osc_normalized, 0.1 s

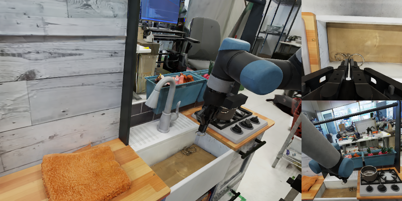R 635 -123 166, 7 0 -100, -5 100 0, 4. Camera 321 395 509, 70 -58 -43, -58 -80 14

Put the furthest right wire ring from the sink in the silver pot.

[0.041, -0.138, 0.069, 0.000, 0.000, 0.000, 0.99]
